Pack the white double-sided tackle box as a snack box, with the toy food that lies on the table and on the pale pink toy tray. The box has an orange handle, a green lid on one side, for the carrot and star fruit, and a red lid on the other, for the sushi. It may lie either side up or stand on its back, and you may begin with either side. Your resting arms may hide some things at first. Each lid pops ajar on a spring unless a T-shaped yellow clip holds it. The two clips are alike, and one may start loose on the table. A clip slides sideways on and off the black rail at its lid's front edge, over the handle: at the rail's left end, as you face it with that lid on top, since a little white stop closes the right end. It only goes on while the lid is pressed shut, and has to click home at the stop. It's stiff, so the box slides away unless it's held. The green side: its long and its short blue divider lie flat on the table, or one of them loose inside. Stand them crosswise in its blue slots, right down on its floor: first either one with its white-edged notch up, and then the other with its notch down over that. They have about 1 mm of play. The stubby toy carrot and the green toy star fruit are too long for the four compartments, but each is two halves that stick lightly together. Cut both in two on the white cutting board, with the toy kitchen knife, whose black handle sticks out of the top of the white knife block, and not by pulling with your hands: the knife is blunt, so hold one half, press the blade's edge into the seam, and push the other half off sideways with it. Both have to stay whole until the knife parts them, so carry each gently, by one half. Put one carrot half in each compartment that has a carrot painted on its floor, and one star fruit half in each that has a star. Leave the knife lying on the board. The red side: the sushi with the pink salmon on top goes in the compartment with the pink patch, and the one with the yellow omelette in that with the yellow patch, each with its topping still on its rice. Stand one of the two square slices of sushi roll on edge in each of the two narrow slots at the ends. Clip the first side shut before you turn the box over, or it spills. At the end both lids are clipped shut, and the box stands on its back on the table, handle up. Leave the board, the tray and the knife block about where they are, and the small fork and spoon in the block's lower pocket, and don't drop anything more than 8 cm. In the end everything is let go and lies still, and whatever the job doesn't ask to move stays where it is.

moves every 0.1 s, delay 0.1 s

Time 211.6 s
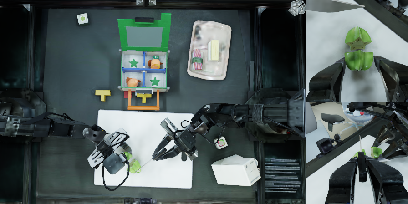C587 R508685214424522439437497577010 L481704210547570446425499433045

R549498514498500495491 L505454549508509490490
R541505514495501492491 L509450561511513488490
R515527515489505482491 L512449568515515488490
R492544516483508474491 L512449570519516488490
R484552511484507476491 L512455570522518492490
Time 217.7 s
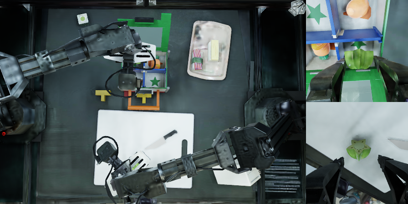C587 R488698204502600499574499567058 L490690297499600500400499504043

R499494499
R499494499
R500495499
R500497499
R500497499
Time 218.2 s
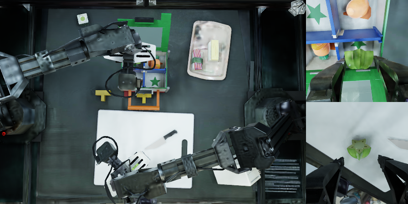C587 R488697204502600499574500567058 L490690297499600500400499504043

R500497499
R501497499
hold
hold
hold
hold
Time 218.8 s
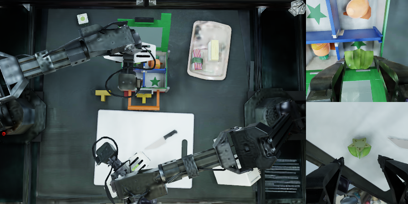C587 R488696204501600499574500567058 L490690297499600500400499504043

hold
R499514501 L500500500500500500514
R497526502 L500500500500500500509
R498532501 L500500499500500500505
R500535503
R501530503
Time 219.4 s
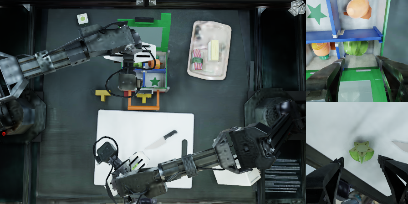C587 R487701203499600498574502567058 L490690297500600500400500504052

R501527503
R501520504 L499484501
R501515503 L500470500
R502512504 L501472500
R501512504 L502481500
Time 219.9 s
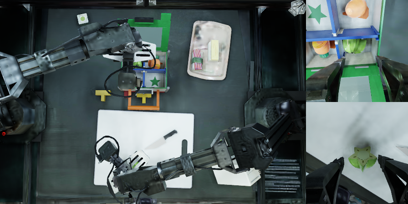C587 R487706203499600498574502567058 L489686297498600499400498504052

R501511503 L502489501
R501511504 L502491501
R501508503501500499475 L501494501
R501505502501500499475 L501496500
R500503501500500499485 L501498500
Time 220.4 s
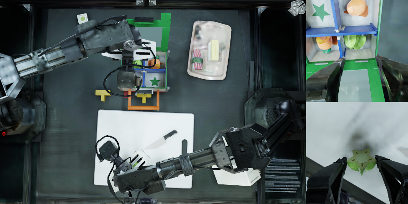C587 R487708204500600499574501567047 L489683297499600500400499504052

R500503501500500499488
R500502501500500499488
R500503501500500499489
R500502501
hold
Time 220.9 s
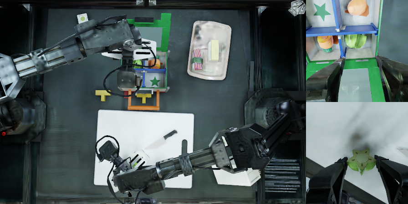C587 R487708204501600499574500567045 L490682297499600500400499504052

R500502501
hold
R500502501
hold
hold
R501502501
R500502501
hold
R501502501
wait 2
R501487501 L480498491499500501500
R501472502 L460496482499500503500
R503461514500485501490 L440494474499500503500
R505453525500471503490 L430495469499500504500
R507448537499461504490 L425496467
R510449544500456504490 L423498465499500501500
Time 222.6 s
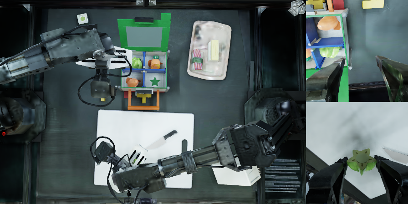C587 R489699209503600500555499584045 L469679288497600499400497504052

R512452547500454505490 L430500468500500499500
R514453545501454505490 L437502472501500498500
R514457546501454505490 L461505482
R515461547502455505490 L481508491
R516468548503455504490 L493510497
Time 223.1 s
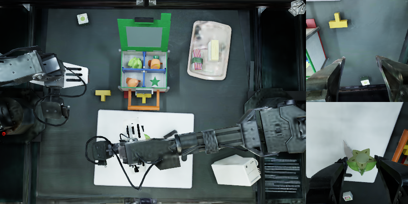C587 R494682230498600500482500598045 L445675278502600500400502505052

R516473549503456503490 L496509498499499503500
R516481550503456501490 L496509499499499503500
R517487551503457500490 L497509498499500503500
R518494553502458498490 L498507499
R518499553502459497490 L499505500
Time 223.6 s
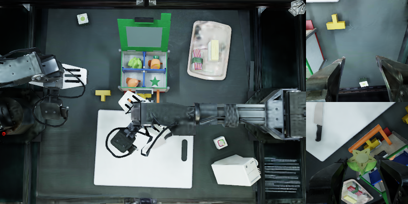C587 R500675253497600501420497560045 L444676277501600500400501505052

R519504553501461497490 L500503500
R518505551500462497490
R513510536500473498490
R509514522500484499490
R504509507499492500490
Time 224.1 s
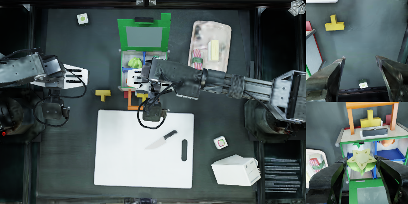C587 R507679275501600502400501509045 L444677277499600499400500505052

R501503500499497501490
R501500498
R501499497
R502499498
R501498498
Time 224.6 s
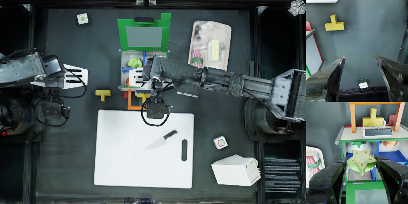C587 R508682276501600501400501504045 L444678277499600499400499505052

R500497499
R500497499
R500498500
hold
hold
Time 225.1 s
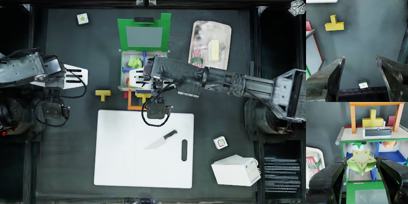C587 R508681275500600501400500504045 L444678277499600499400499505052

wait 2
R501507500
R500513500
R499517499
R499520499
R500520500
R500519499
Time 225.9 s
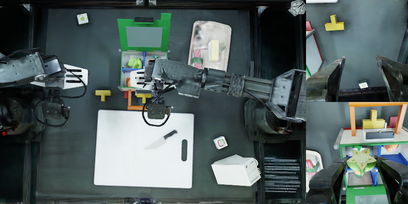C587 R508686275499600501400499504045 L444678277499600499400499505052

R500514499
R500511500
R500507499
R500506499
R501506499
R500506500
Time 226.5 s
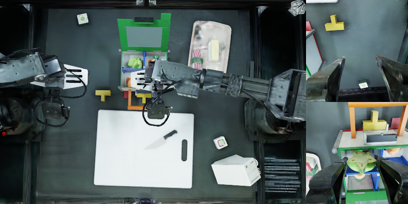C587 R508688275499600501400499504045 L444678277499600499400499505052

R500504500
R500502499
hold
hold
hold
R500500500500500500514 L509513491505500501495
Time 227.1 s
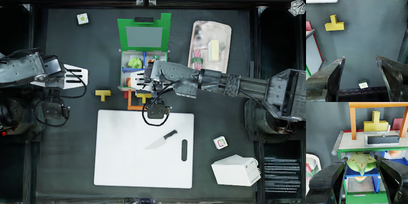C587 R508690275500600501400500504045 L444678277499600499400499505052

R499499500500500500507 L518528483510500503495
L530542473515502502491
L534549469517502501493
L533548470515503498491
L529543474513503496494
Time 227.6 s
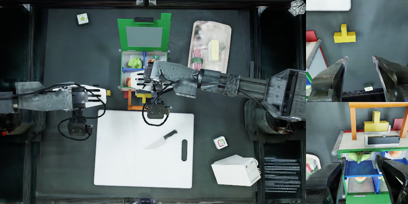C587 R508690275501600501400501504052 L454692268497599516400497502040

R499479501499502502500 L518526486508502497500
R500459502499505504500 L508511495504502499500
R501435505495517513494 L502502500
R501419509492527522494
R502414515489533527492 L501499501
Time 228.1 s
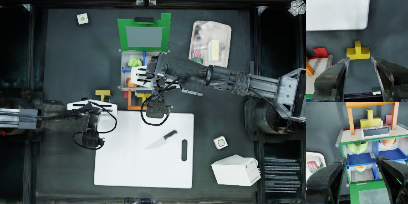C587 R508677275493600497402494516048 L459701262499597525400499504036

R503415516488533528495 L501499501
R505426522486534526493
R508435528484535524495
R513453544482539520493
R518467556480542517495
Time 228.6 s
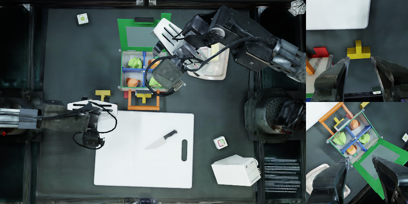C587 R511646286455589493432471567037 L460701262500597525400499504036

R522486564477543513494
R524500567473543511500
R521518557472538507500
R516532546471533505500
R507526524480519503500
